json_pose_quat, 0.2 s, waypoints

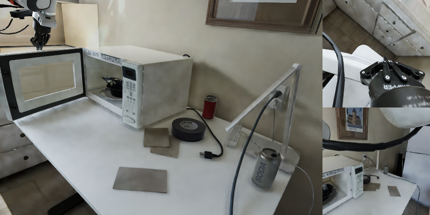R 459 647 290, -9 41 -91, 80 57 18, 0. Camera 58 -508 479, 71 59 -39, 66 -75 7
{"arm": {"position": [0.459, 0.647, 0.290], "rotation": [0.132, -0.433, -0.876, -0.168], "gripper": 0.000}}

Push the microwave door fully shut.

{"arm": {"position": [0.456, 0.645, 0.286], "rotation": [0.134, -0.434, -0.875, -0.168]}}
